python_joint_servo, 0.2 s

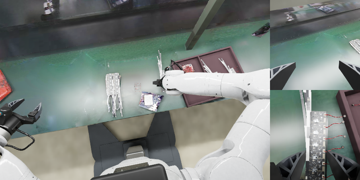R joints -6 -38 -39 -104 137 4 -47, 386 -236 54, 28 -6 -96, -18 -98 1, 38. L joints 104 -73 -140 -113 15 37 -81, 359 412 235, 74 -30 -60, -39 -92 -1, 90. Camera 145 -25 958, 25 -4 -97, -18 -98 0
right.servo_j([-0.108, -0.663, -0.672, -1.807, 2.392, 0.075, -0.816])
right.gripper.move(0.038)
left.servo_j([1.824, -1.266, -2.439, -1.979, 0.269, 0.639, -1.420])
left.gripper.move(0.090)

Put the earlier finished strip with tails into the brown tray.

right.servo_j([-0.089, -0.644, -0.670, -1.831, 2.394, 0.080, -0.825])
right.gripper.move(0.000)
